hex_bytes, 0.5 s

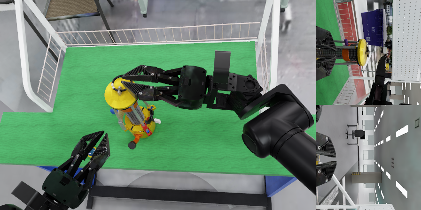R -165 569 310, -98 -13 15, 15 1 99, 10. L -240 659 216, 49 14 86, 87 0 -50, 11. Camera 874, -15 91 39, 99 16 0

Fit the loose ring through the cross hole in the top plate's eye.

7FE8017FF7E23807F7E7A800800800800800800E0D
